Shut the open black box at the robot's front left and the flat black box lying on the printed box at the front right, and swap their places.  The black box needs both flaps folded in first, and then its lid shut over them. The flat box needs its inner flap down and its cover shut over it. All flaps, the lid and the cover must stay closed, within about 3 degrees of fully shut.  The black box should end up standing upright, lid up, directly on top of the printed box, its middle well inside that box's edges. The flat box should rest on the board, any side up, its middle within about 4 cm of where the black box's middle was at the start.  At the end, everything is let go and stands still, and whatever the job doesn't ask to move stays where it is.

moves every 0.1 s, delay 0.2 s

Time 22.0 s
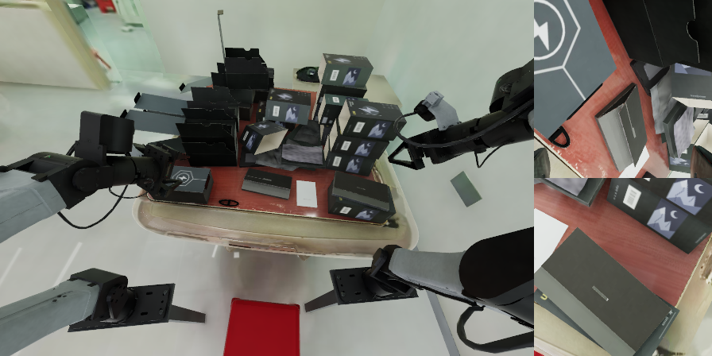C552 R587578335476585548590500544098 L446598333536570562533428561071

L505486499
L505489501
L505491502
L505493501
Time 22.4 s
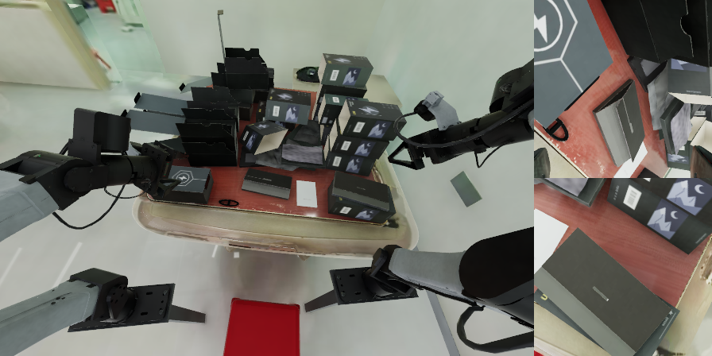C552 R587578335476584548590501544098 L446595332536569563533428561071

L505493501
L504493501
L504493501
L504493501
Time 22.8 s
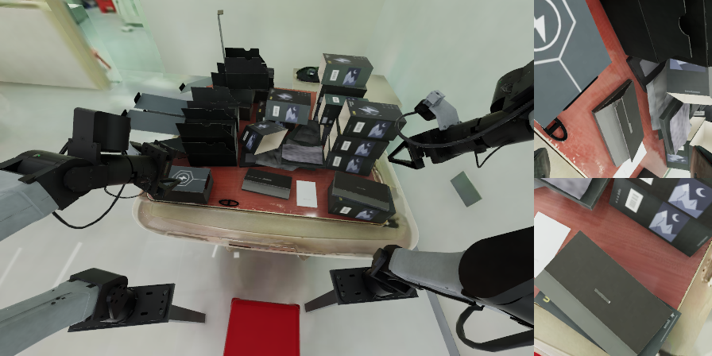C552 R587578335475584548590501544098 L446595332536569563532428561071

L504493501
L504493501
L504494502
L503497501
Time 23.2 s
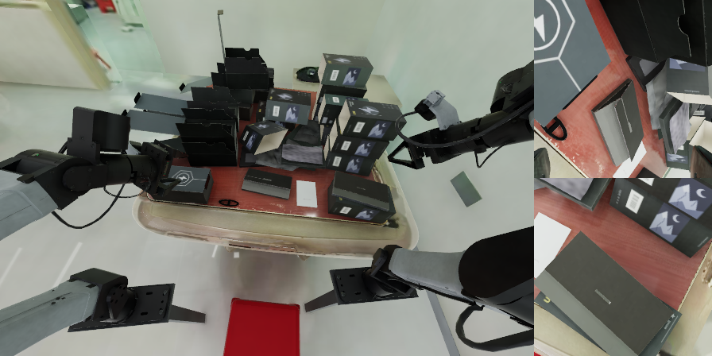C552 R587578335475584549590501544098 L446594332536569563533428561071

L502501501
L501502500
L501502501
L501502501
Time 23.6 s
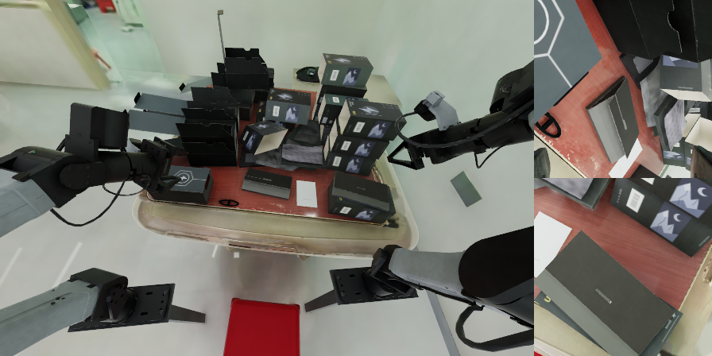C552 R587578335474584548590502544098 L447593332536568563533427560071

L501502501
L501502501
L501502501
L500502501
L500502500
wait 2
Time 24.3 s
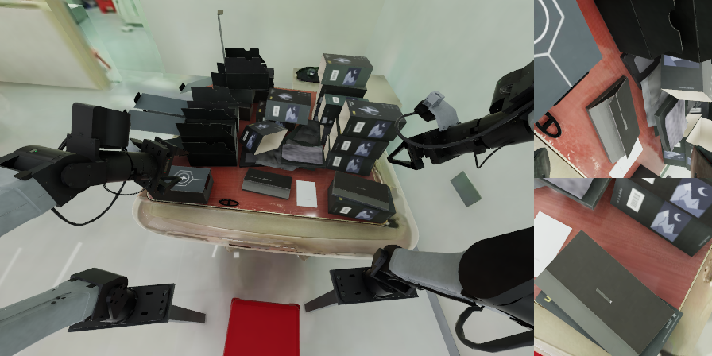C552 R587578335474584548590502544098 L447593332536569563533427560071

hold
R506511499497507499484
R512522499495514499484
R516530497492521500475
R518532495490524500483
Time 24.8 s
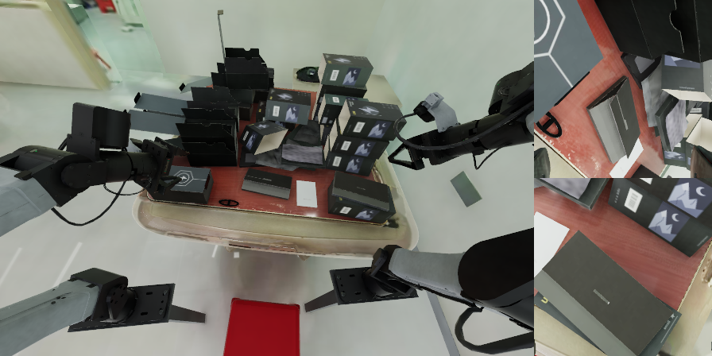C552 R588580335476584549590501543086 L447593332536569563533427561071

R519532495489526500476
R520532495490527500483
R520533495490527500475
R519533494490527500483
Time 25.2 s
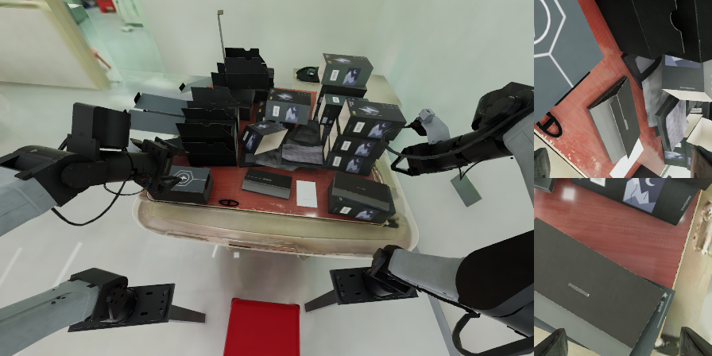C552 R593590335487588546597503523053 L447593332536569563533428561071

R519532494490527499475
R519533495490527499483
R517534495489526499477
R515535495489525500484
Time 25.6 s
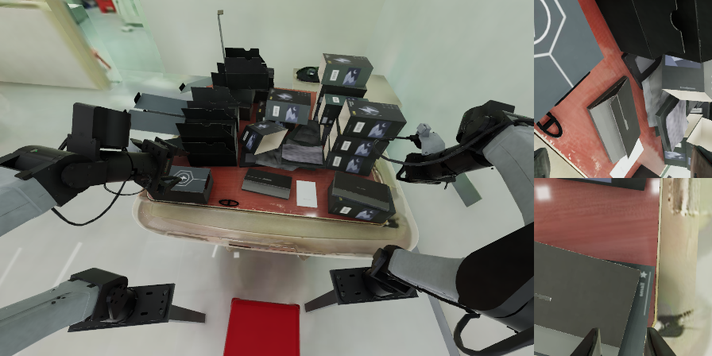C552 R598600334498591541600503497019 L447593332536569563533428561071

R511524496492519500500
R507522497495512499500
R504520499497507499500
R501522498497504499500
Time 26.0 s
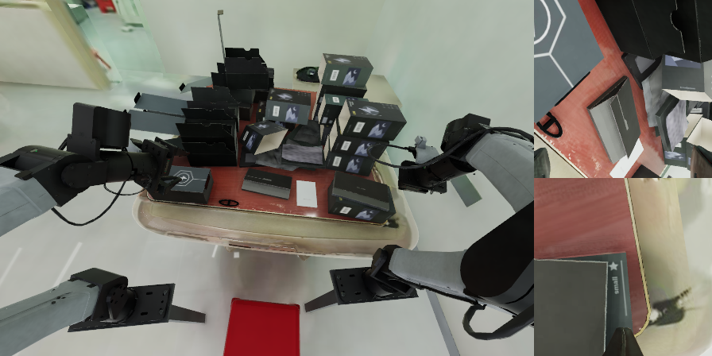C552 R602610333506594534597502477000 L447593332536569563533428561071

R500516499497502499500
R500513499497501499500
R500512501
R499513500497501500500
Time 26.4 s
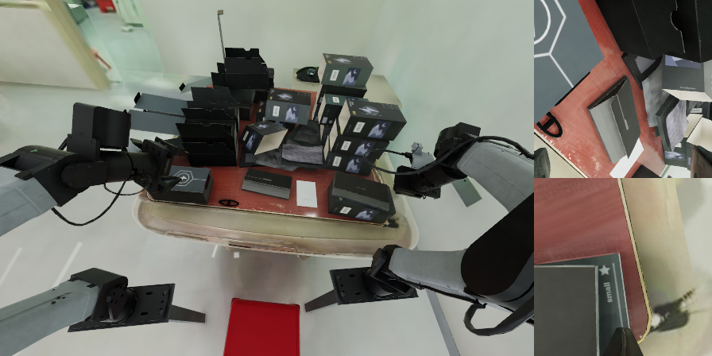C552 R603615332507594533596502473000 L447593332536569563533428561071

R498513500497501500500
R499513500
R499513500
R498511500
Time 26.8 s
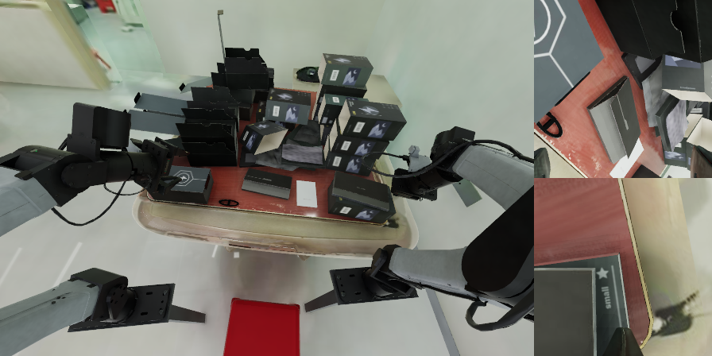C552 R603618333507594533596502473000 L447593332536569563533428561071

R498508500
R499505500
R500504500
R500504500
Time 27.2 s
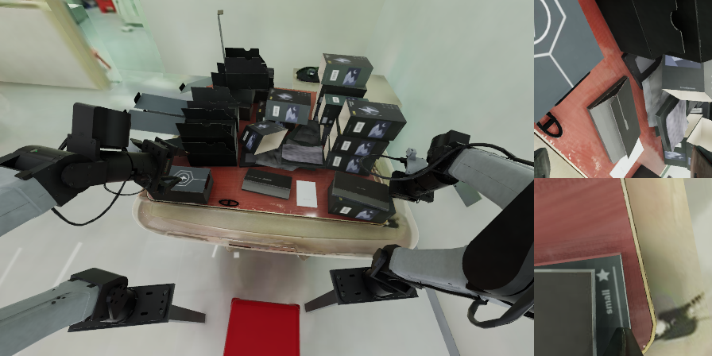C552 R602620333507594533596502474000 L447593332536569563533428561071

R500504500
R500504500
R500504500
R500503500
R500503500
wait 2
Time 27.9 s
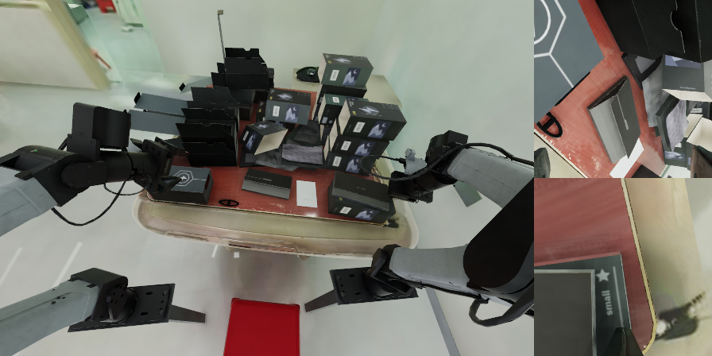C552 R602621333507595532596502473000 L447593332536569563533428561071

hold
R499502500 L515503497502503498500
R498503500 L529505494504505496500
R497503500 L539510491505507494500
R497502500 L525516489501503496500
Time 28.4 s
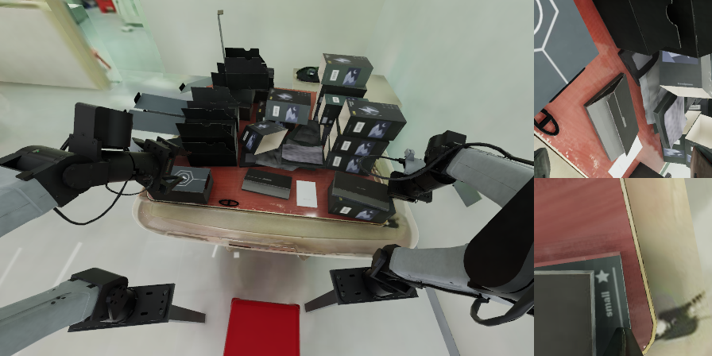C552 R602621333507595531596502473000 L450592332539567564534425558071

R495501501 L523516489501503496492
R491501502 L528514490503503495492
R488501502 L535516488504505494500
R490501500 L523518490501503496500
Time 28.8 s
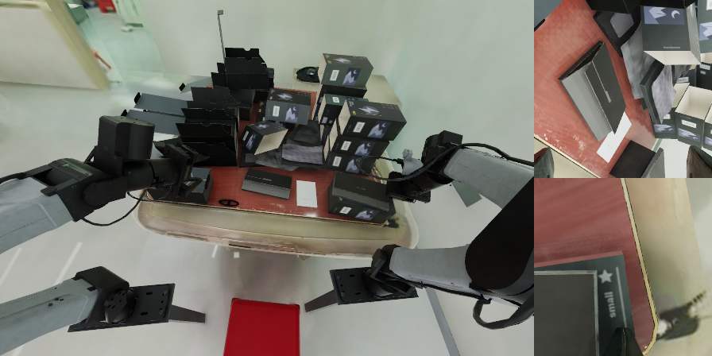C552 R601621333509595531596500473000 L463593331548560564534420550065

R489501500 L522521491500502497495
R487501500 L527521491502504497500
R485501500 L535522488502506496500
R488501499 L522523490500503499500
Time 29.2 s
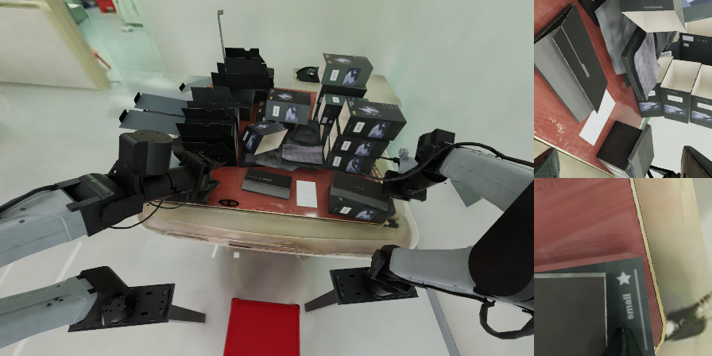C552 R599621334510595531596499473000 L474594329556551565531414541060

R489501499 L521522490500503499500
R487501499 L526520491502504497500
R485501499 L533522489503506497500
R488501499 L521524490500503499500
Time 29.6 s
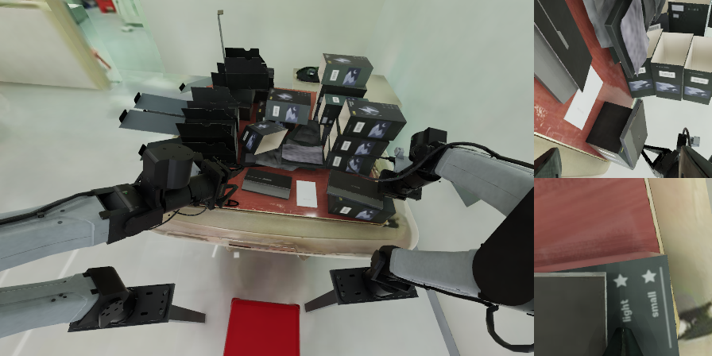C552 R596621334510595531596499473000 L486596327564544563529410533059

R489501498 L521523490501503499492
R488501498 L526520491503504497492
R485501499 L532523489503506498500
R488501498 L520525490501504501500
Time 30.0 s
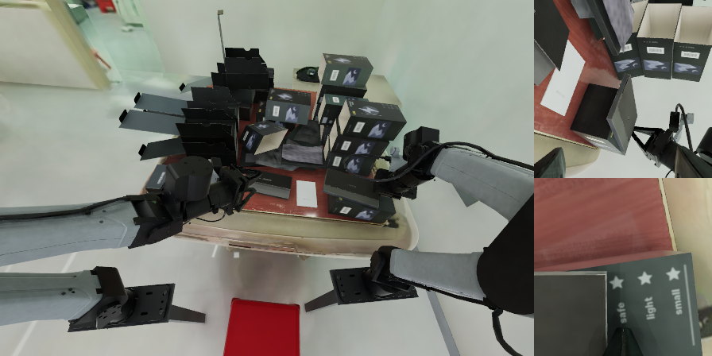C552 R593621335510594531596499473000 L498598325571535561525407526054

R492501497 L520524494502505500500
R495501497 L526520497505506497500
R496501497 L533526497505508497500
R496501496 L525521496504507500500
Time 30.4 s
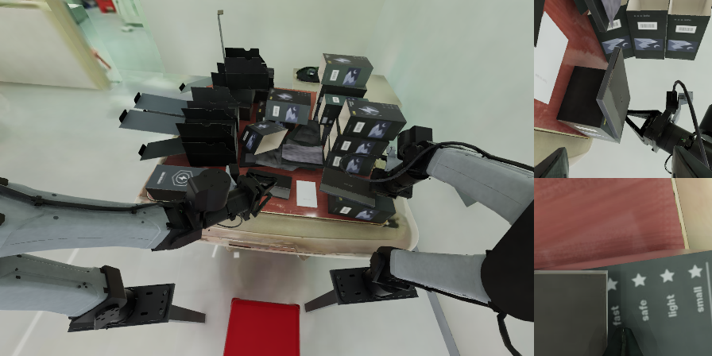C552 R591621335510594532596499472000 L508602323576529558521404520052

R500491495500497501500 L526516501505507498500
R505482494501494501500 L531513505507509495500
R509472495503491501500 L536521506507511495500
R509472503506491501500 L525521501505509499500
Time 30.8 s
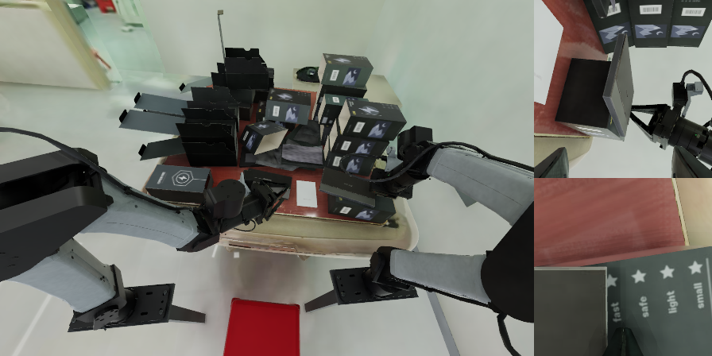C552 R591621334510595530596499472000 L517608325580522556518402513052

R506466509509487500500 L524520503505509498500
R501464508508484500500 L528516507507510496500
R500460508509482500500 L533523510508511496500
R500466509509486500500 L521522505505509498500
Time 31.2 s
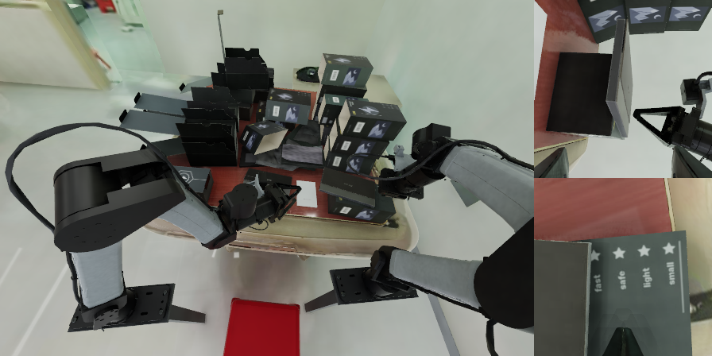C552 R593616331506595530598501479000 L527614328585514551513401506052

R497461509510482500524 L509512502504506500500
R494454507511479501524 L501502500503504500500
R492445509514475500540 L499498501503503499500
R489442510515473500526 L498500501
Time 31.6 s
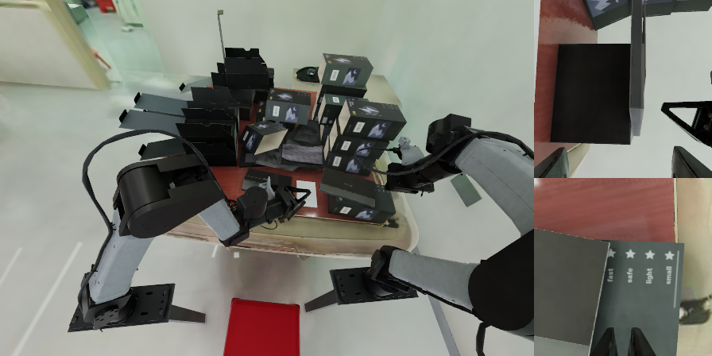C552 R593608332500594534600503493016 L534621330589510545511401502052

R487446509514473500536 L498502501
R488451509513475500525 L498503501
R490459508512478500512 L498503501
R493471507509484500500 L498502501
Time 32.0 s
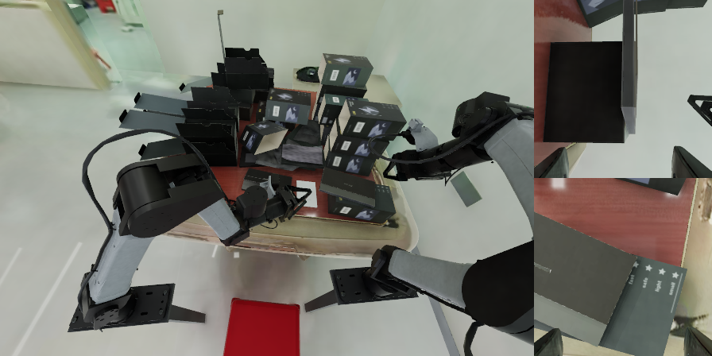C552 R590594333490590541599504516067 L535620330589509544510400501052

R494475506508487500525 L498502501
R494476504507489501525 L498502501
R495475504507490501511 L498502501
R496477504507491500500 L498502501
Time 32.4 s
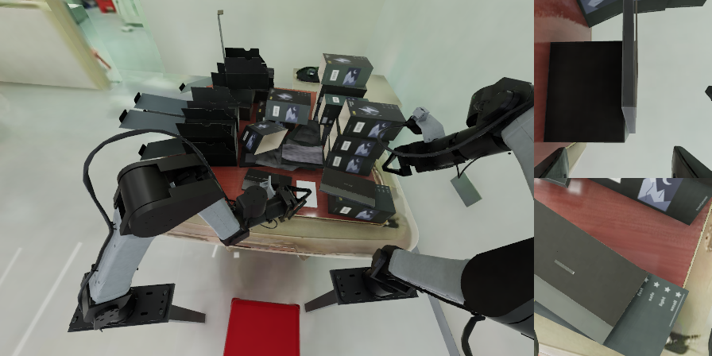C552 R588587334483588544595503531092 L535620330590509544510400500052

R496479504507491500500 L498503501
R497480503506492501500 L499502500
R497479503506493501500
R497479504506493501500
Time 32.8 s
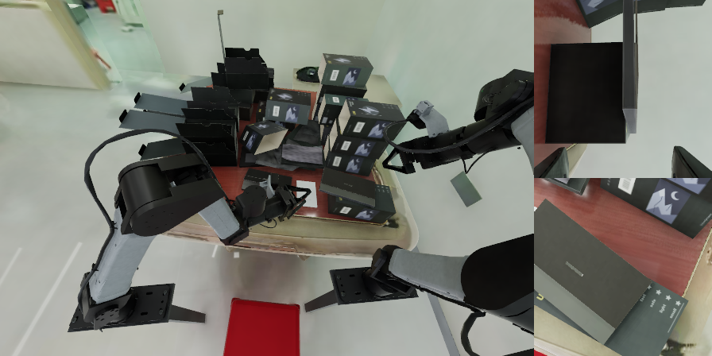C552 R587583334479587545593503538097 L534620330590509543510400500052

R497482503506494500500
R498486503505496500500
R499488502504497500500
R499488502504498501500
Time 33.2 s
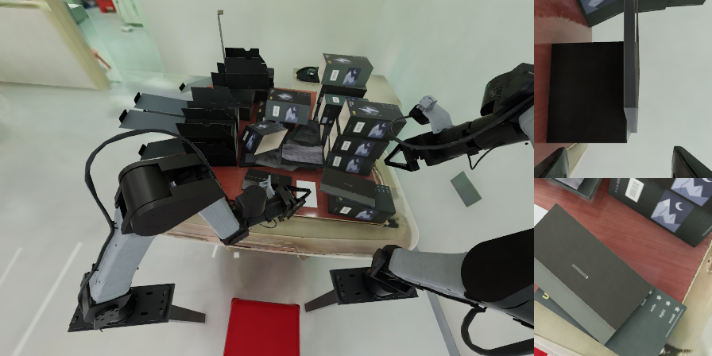C552 R587581335476586545591502542097 L534620330590509543510400499052

R499488502504498501500
R499488502504498501500
R499488502504498501500
R499489502504499501500
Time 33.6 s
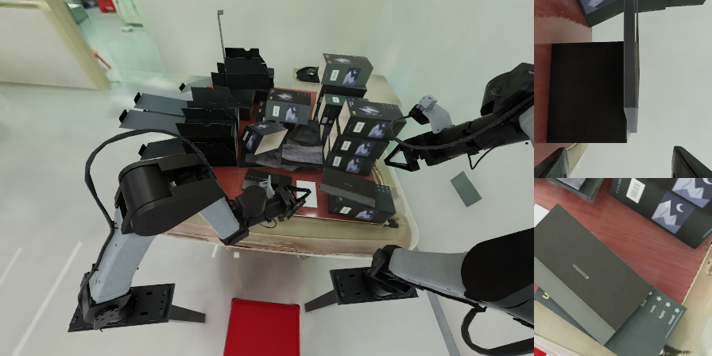C552 R586581335476586545590502543097 L534620330590509543510400499052

R499489502504499500500
R500489501504499500500
R500489501504499500500
R500489501504499500500
R500489501504499501500
R500489501504499501500
R499489501504499500500 L513498505
R499489502504498500500 L527496511
R499489502504498500500 L535493513
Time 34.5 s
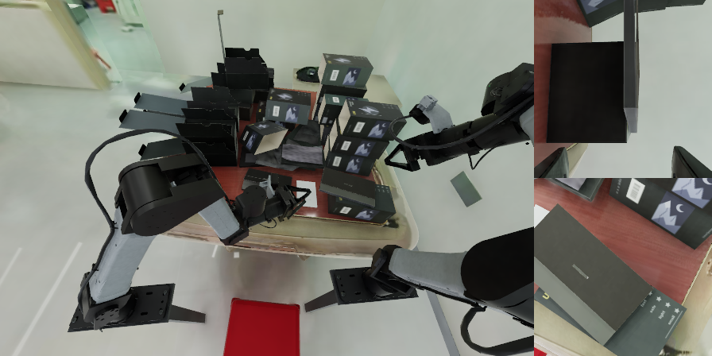C552 R587581335476586546590503543097 L534620330590509543510401500052

R499489502504499500500 L538493513
R499489502504499500500 L539496512
R499489501504499500500 L540500513
R499489501504498500500 L539500514
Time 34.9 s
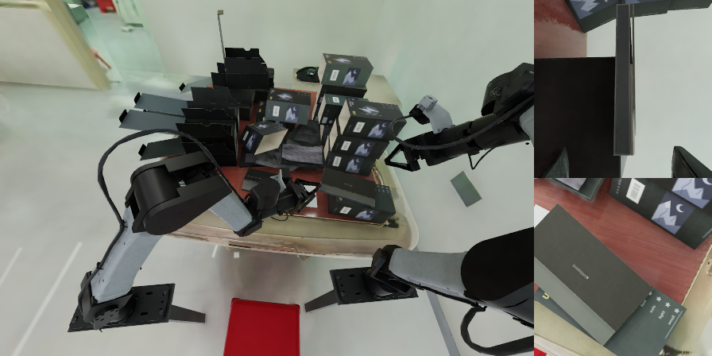C552 R587581335476586546590502543097 L544619336590509542510401500052

R499489501504498500500 L527499509500498500480
R499489502504499500500 L515498503500498500480
R499489502504499501500 L507497499500499500491
R499489501504499501500 L505498499
